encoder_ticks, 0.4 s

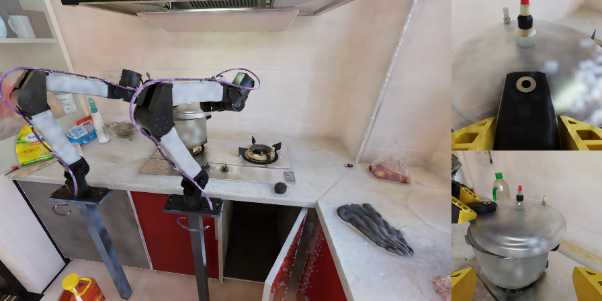R joints -38 65 58 -37 -75 -42, 290 -250 321, 74 65 -18, 66 -75 -1, 74. L joints -28 80 63 -9 17 7, 364 -13 270, 63 -65 -43, -71 -70 2, 45. Camera -529 -425 542, 87 12 -48, 14 -99 0
1620,2787,2713,1629,1194,1575,74,1735,2962,2764,1943,2240,2127,45

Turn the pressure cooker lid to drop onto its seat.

1620,2787,2713,1629,1194,1575,75,1738,2898,2741,1988,2258,2134,0
